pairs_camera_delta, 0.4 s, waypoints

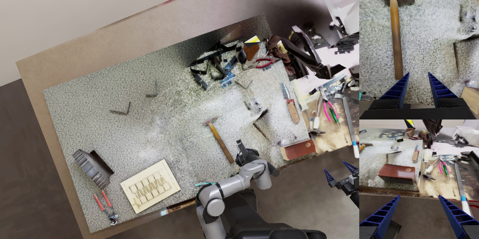R 824 250 1343, -32 -71 62, 91 -42 -2, 103. L 347 179 1398, -9 -26 96, 87 -50 -6, 53. Camera 1479, 0 -4 -100

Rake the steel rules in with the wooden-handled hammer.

L: position x=-62 y=+33 z=+21 rotation rx=+4.6 ry=-7.6 rz=-0.3 grip=-1
